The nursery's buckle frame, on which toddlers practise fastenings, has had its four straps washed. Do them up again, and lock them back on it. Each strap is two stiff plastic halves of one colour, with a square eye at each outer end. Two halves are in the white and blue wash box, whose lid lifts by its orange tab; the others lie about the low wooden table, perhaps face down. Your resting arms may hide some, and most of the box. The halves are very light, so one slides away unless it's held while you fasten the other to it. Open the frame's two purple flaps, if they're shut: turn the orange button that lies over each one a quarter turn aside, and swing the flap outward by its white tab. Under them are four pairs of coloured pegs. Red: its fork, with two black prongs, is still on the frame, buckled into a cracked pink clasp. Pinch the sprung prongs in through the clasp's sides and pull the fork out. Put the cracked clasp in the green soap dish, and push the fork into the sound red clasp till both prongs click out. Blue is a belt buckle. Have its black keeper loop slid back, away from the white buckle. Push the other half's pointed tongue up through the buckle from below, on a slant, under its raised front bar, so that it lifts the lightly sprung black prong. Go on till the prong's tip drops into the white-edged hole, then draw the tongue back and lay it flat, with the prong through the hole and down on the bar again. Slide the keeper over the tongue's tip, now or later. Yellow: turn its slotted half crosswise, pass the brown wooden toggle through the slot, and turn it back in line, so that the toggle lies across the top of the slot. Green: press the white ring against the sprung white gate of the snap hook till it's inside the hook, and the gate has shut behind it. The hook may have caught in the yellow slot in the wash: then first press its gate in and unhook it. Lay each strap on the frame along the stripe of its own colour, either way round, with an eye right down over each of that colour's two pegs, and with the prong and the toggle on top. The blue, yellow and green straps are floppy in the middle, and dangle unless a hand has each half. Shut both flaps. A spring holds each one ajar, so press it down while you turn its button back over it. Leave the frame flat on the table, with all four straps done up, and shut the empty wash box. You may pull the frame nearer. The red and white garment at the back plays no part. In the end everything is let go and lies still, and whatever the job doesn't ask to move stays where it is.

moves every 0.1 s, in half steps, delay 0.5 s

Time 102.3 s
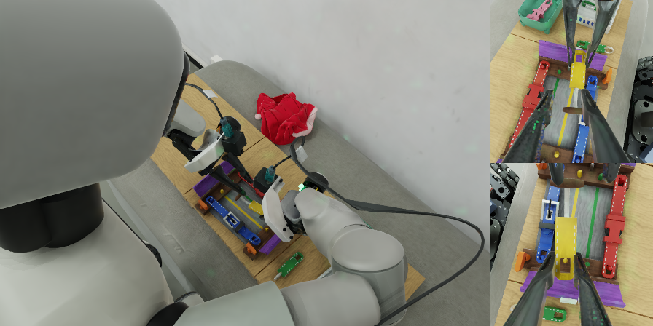C557 R511656328449578536558500582017e535595279 L504647340573558464463490408027e435601364

L326556610501406535500e431496483
L332542579504424535500e442492483
L363524551505444531500e459490487
L416512525504466518500e476494493
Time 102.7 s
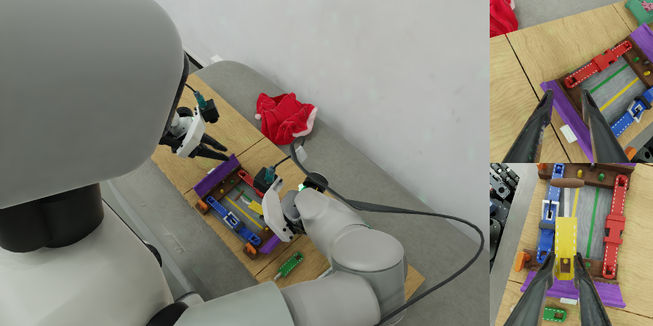C557 R511656328449578536558500582017e535595279 L490657367576564510530478407027e423604364

L469504511501488507500e492498497
L494500503
hold
hold
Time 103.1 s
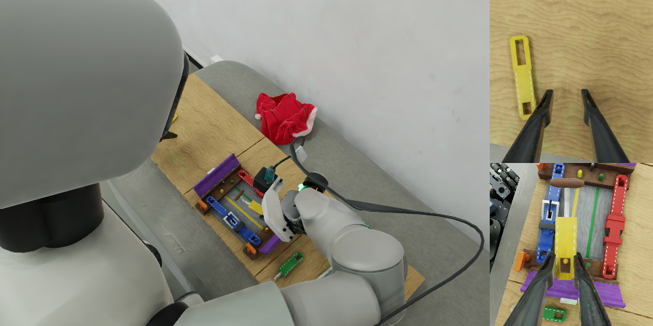C557 R511656328449578536558500582017e535595279 L455668388538578550583495445027e410604361

hold
L503508503
L504518507
L507522507501502499500
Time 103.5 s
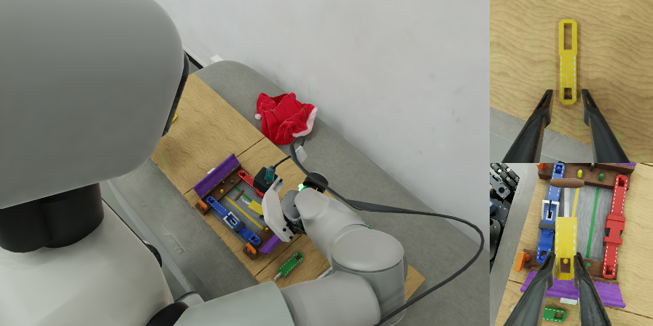C557 R511656328449578536558500582017e535595279 L448669390528580554588500453027e408603360

L506522506
L503520503
L501516499
L500514497
L500514497
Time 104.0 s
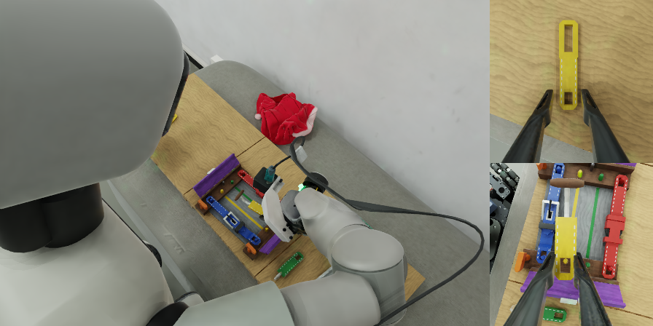C557 R511656328449578536558500582017e535595279 L449671392529579554588500453027e409605360

L501510499500502500473
L501504499499502499473
L500502497499500499483
L499502499499500501483
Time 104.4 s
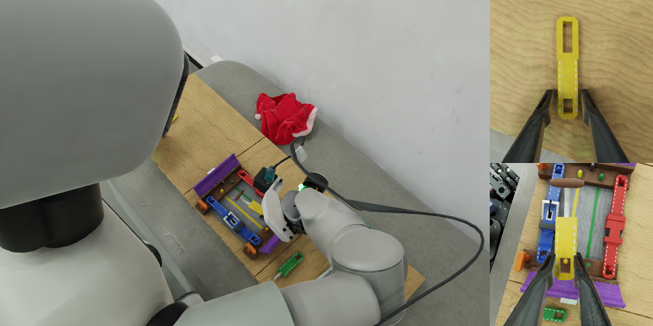C557 R511656328449578536558500582017e535595279 L449674392529579554588500453027e411607360

L499502499499500501483
L499480499
L499458499
L517438486501512499490
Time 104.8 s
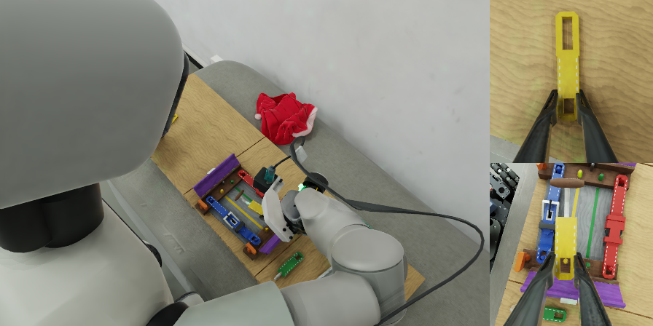C557 R511656328449578536558500582017e535595279 L449675392530579554588500452017e411608360

L536430471501524499490
L540430467501526499490
L540430467501526499490
L522458482500516500490
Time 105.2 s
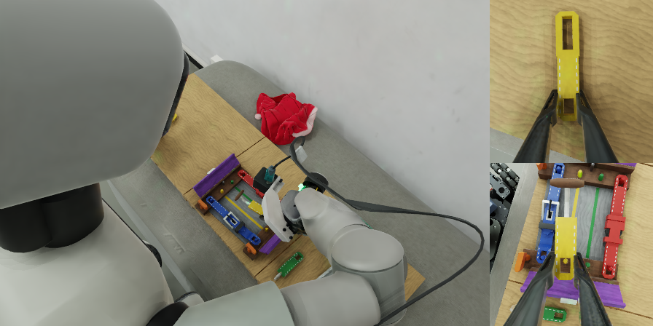C557 R511656328449578536558500582017e535595279 L449673392529580553588500452017e410606360

L506488497
hold
hold
R496502501501500501490e500504497
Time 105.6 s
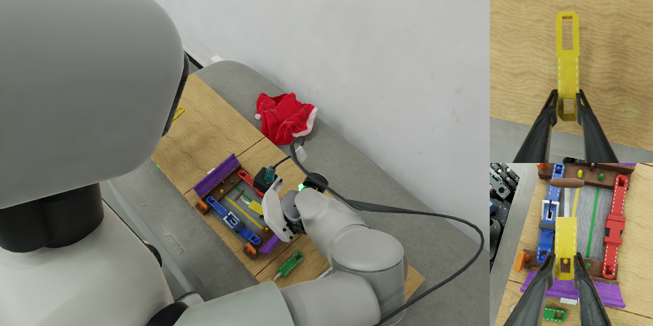C557 R511656328449578536558500582017e535595279 L457657384539579547577500436017e406598361

R484506504507504504490e500516494
R472512508513512510490e500530489
R460516511517518514490e499542482
R456516512521524516490e496552476
R459510512521532519490e492558469
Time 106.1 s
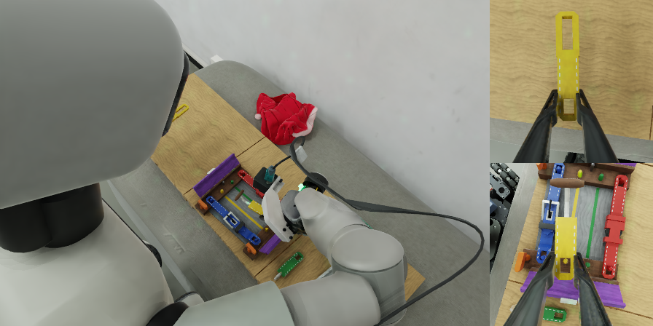C557 R510656328448578536557500582017e535596278 L457656384539579546576500435017e405596361

R467504509521540519490e488560462
R480500508520546517490e484558457
R496498504518550516490e480556453
R510496499514552514490e477550450
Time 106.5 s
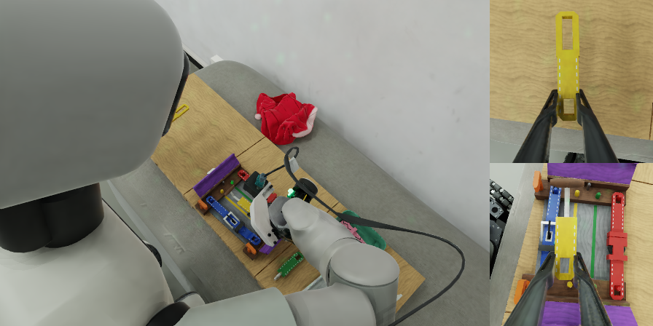C557 R504658331448569550566495575017e534602276 L457656384540579546576500435017e405596361

R521498490510552513490e478540452
R529498483508548509490e480530456
R529500481506542506490e481524460
R526500483501532504490e485516470
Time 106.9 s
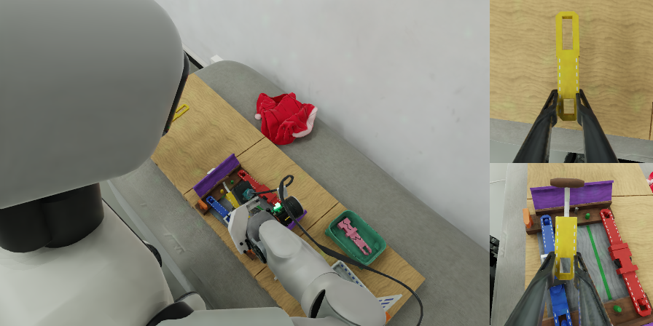C557 R499658334460553575586494551017e532614268 L457656384540579546576500435017e405596361

R516502488500518503490e492508483
R506502494500506500490e496502493
hold
hold
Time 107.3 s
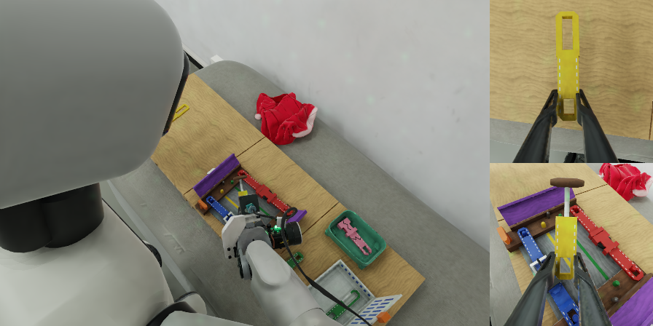C557 R503657332487543589599498515017e527622259 L457656384540579546576500435017e405596361

hold
hold
L509500494501506499490e504502501
L534504475506520494490e513512504
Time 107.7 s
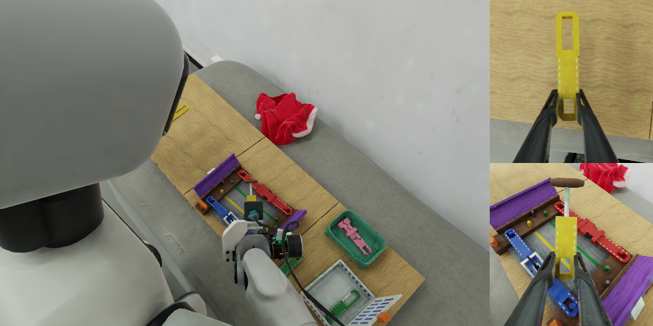C557 R506657330497543590600499504017e525624255 L457656384540579546576500435017e406597361

L566506450511538489490e527524508
L589504422512552483490e539532509
L598500397510560476490e547536508
L598492380510564470490e548538504
L584482374509562466490e548536501
L566476381505554468490e542532498
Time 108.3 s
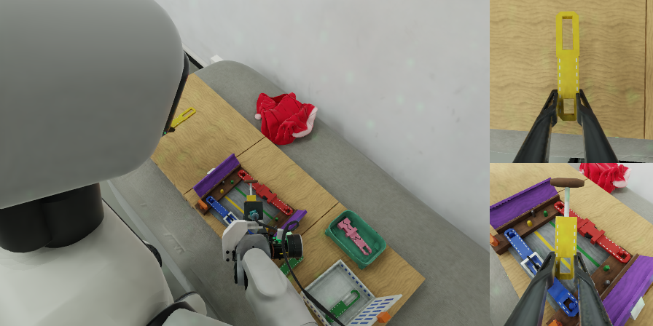C557 R506657330497543590600499504017e525624255 L465656379550575543565500424017e409599362

L545478403503542475490e534526495
L525486440502524484490e521516496
L507496476500508494490e509506497
hold
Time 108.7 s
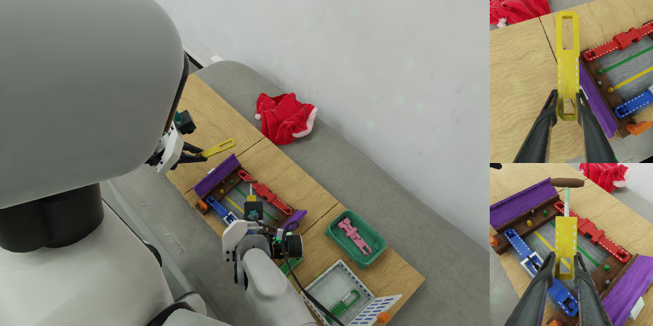C557 R506657330497543590600499504017e525624255 L483654358577560522529499404017e417605363

hold
hold
hold
R500498500 L504508501
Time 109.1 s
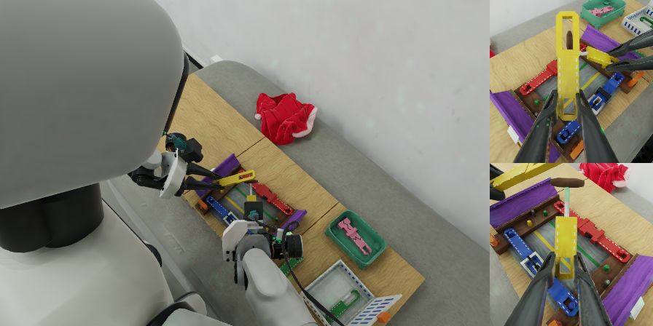C557 R506657330497543590600499504017e525624255 L492650341589546502503499400017e423610362

R500496500 L507516502500500503490
L507518502
L507516502
L510512502
L514508500
L507500499498500516490
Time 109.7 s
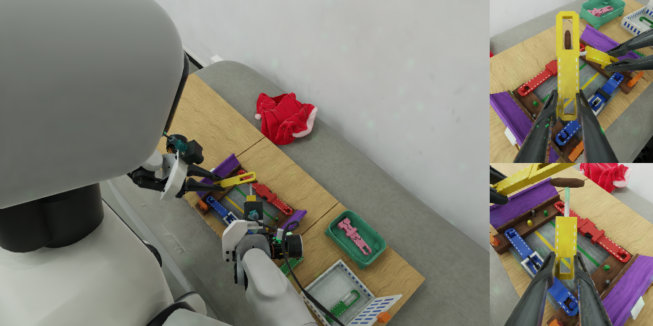C557 R506657330496543590600500504017e525624255 L492651341589546502503499400017e424611362

L499494499498500530490e506488506
L499488501499500534490e507484507
Re492508494 L497488503499498534490
Re492508494 L499486501499500531490
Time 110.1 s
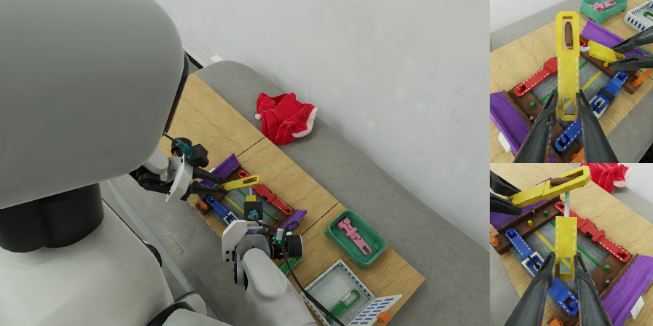C557 R506657330496543590600500504017e525624255 L495654341588547502503499400017e426612362

R497502500 L497486500498500532490
R504502501501486501490 L498490507500512520490
R511500503501470501490 L501494513501526507490
R521500502499466499490 L500498517501528504490
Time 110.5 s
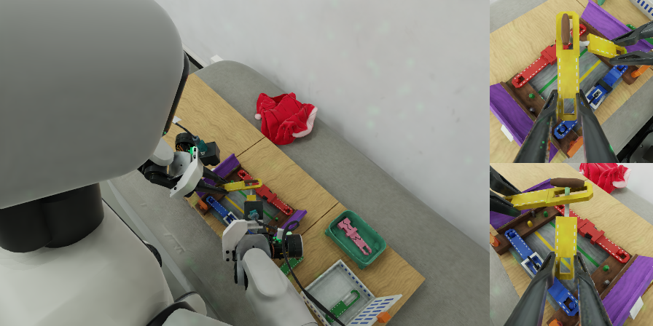C557 R507657330497543590600499504017e525624255 L494653341573568501504498400017e428609363

R521500502500466497490 L501498518503526503490
R520500503497466497490 L501498518503528503490
R518498505493466496490 L501498518501528501490
R518496505493466493490 L501500518501528501490
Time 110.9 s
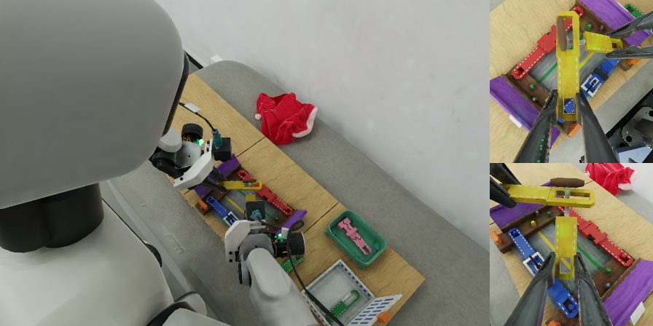C557 R506657331489542590599501512017e526624255 L493652341562578496496497400017e431605364

R515496504493466493490 L503500517501528501490
R514494503486472488490 L505498517500528500490
R514490503480476483490 L507498516500528500490
R513486504479476481490 L507500516501528499490
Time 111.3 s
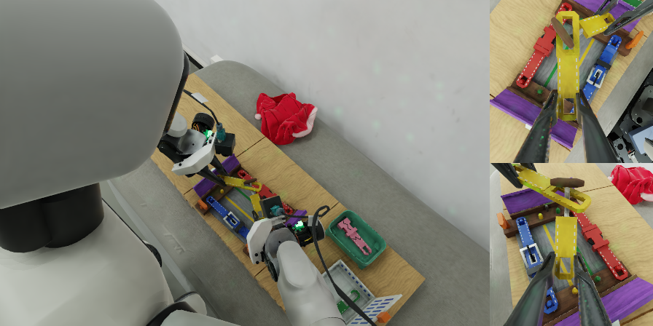C557 R510657331466544583593501538017e530619257 L494651344558579483474498403017e431601365

R513486504479478481490 L508500514501528499490
R511488503481478480490 L508498514500528500490
R511488503479478478490 L508498514500528500490
R504504499487486487490e505476526 L503510506501516501490
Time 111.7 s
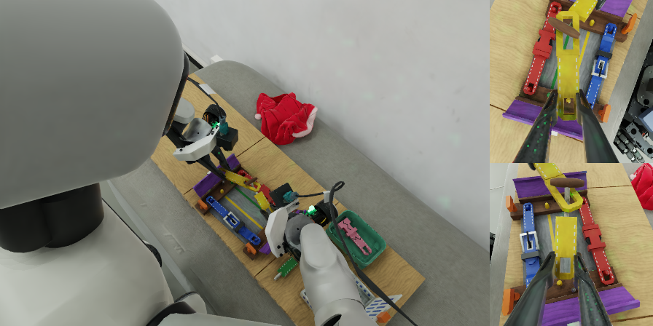C557 R513655332451556567580500560017e533614263 L494651347552580469451497413017e433599365

R496518496496496496490e501488513 L497522497
R493526493 L492530494
R493524496 L493528496
R493524496499498499490 L492526494
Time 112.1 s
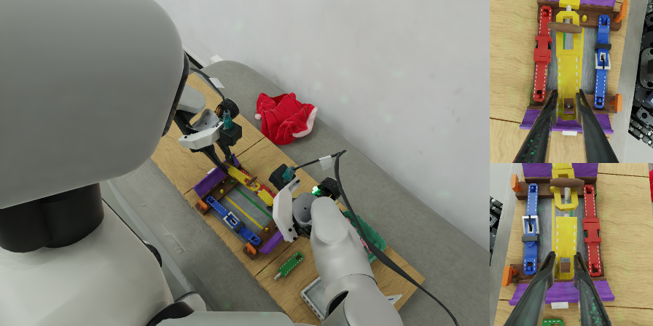C557 R516653332450572548570500572017e534609268 L496651350544579458433498426017e436599365

R494522494 L493524496
R494518494 L494520497
R493518496499498499490e500496508 L494518497e510496499
R493516496e500494511 L494518497e510496499
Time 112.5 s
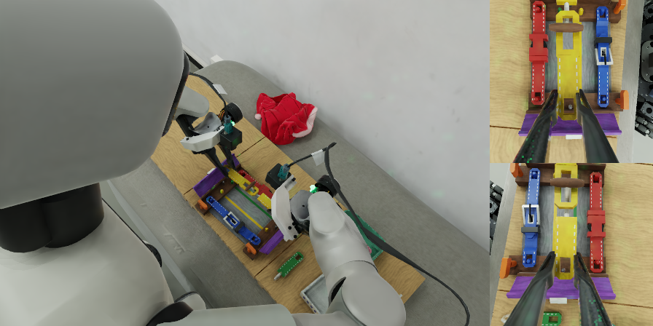C557 R515657331451574546569500573017e534608271 L495656349543580458432498427017e438601364

R497512497 L497514500
R496512499499500499490 L497514500
R494514497 L494514500
R493512496 L496514499
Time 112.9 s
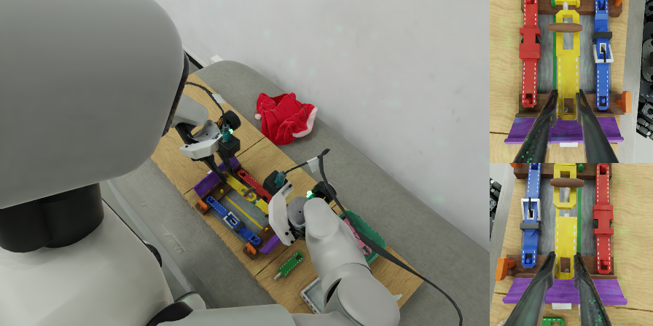C557 R514660330452575546568500573017e534609271 L494659348543579457432498427017e438603364

R494512497 L496512499
R494510497499498499490e500496508 L496510499
R494508497e500494508 L496510499
R496506499 L497508500
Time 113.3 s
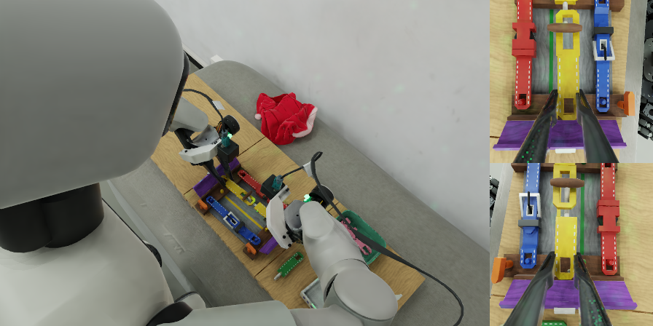C557 R513663330452575545569500573017e534608272 L494662347543580458432498427017e440604363

R496508499 L497508500e508494500
R496508499 L497508500e510494499
R494506500 L499506501
R494506500 L497506500
